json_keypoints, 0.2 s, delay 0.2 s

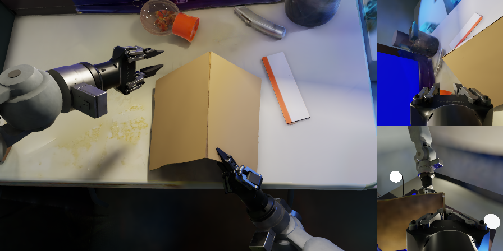R 369 50 134, 50 50 70, 0 -81 58, 4. L 550 169 210, 59 -54 -60, -63 16 -76, 30. Camera 153 1 864, 35 14 -93, 4 -99 -14
{"right": {"points": [309.1, -9.9, 49.4, 369.3, 60.3, 126.9, 369.3, 40.6, 141.0]}, "left": {"points": [479.8, 234.6, 281.7, 534.7, 173.3, 190.9, 565.9, 165.4, 228.7]}}

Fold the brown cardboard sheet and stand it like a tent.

{"right": {"points": [308.9, -10.0, 37.9, 369.2, 58.9, 116.0, 369.3, 42.7, 127.7]}, "left": {"points": [490.8, 226.6, 286.8, 549.1, 165.4, 198.0, 577.5, 155.1, 237.9]}}
